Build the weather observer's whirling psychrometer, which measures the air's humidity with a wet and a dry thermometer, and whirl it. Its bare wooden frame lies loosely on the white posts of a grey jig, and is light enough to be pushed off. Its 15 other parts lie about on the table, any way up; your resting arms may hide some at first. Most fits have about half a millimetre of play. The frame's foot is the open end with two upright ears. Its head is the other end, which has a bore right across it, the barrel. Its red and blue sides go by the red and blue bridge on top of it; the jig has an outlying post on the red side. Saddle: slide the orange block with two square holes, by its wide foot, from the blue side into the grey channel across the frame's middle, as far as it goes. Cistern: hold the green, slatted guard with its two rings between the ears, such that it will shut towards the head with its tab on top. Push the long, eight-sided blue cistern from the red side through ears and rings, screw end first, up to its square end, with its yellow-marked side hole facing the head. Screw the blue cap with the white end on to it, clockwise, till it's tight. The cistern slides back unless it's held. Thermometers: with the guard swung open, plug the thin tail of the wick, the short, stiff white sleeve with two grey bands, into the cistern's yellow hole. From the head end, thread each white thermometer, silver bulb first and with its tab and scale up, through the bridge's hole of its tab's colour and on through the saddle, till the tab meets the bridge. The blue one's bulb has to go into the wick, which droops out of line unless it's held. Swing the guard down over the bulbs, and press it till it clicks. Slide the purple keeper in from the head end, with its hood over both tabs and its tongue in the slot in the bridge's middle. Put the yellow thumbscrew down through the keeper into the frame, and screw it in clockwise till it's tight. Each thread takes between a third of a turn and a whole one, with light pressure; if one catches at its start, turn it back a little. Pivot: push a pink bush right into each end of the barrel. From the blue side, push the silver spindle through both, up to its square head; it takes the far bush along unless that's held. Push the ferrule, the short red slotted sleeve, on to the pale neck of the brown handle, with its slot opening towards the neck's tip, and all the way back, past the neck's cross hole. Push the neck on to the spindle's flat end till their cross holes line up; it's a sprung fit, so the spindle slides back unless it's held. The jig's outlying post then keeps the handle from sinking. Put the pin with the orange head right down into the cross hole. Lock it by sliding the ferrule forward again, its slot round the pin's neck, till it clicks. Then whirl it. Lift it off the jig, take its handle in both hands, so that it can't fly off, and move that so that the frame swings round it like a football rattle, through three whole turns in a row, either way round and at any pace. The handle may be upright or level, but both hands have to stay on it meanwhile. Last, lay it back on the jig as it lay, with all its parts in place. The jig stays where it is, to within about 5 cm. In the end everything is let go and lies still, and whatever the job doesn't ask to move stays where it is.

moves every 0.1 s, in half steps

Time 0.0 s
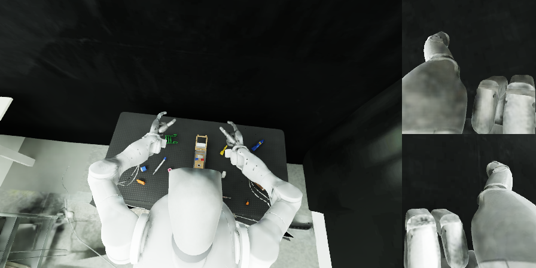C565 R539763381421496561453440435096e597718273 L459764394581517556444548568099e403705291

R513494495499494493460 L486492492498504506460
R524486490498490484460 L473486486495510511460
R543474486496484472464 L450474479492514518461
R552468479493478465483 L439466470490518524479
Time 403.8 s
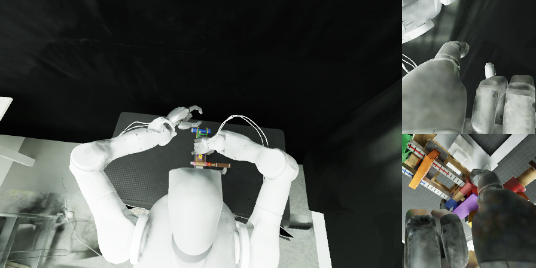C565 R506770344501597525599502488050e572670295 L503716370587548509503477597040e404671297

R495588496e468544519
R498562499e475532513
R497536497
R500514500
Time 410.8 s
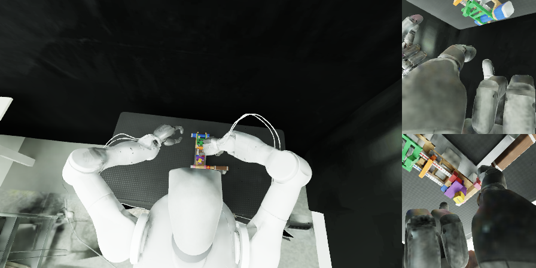C565 R518763342501597526599502489070e578662290 L477754362564575514504478597019e398676293

done
